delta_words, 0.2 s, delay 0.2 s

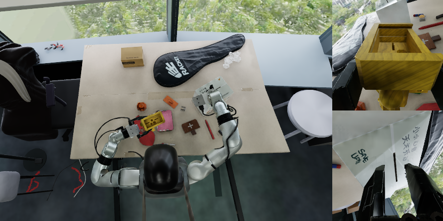R 221 861 389, 9 89 46, -36 -40 84, 24. L -95 876 242, 86 18 47, 39 35 -85, 62. Camera 1039, 0 94 33, 100 0 0

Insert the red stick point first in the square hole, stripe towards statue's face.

R left 25 up 2 near 13 tipaway 6 cw 1 tipleft 13 open 1 L right 0 tipaway 0 close 41
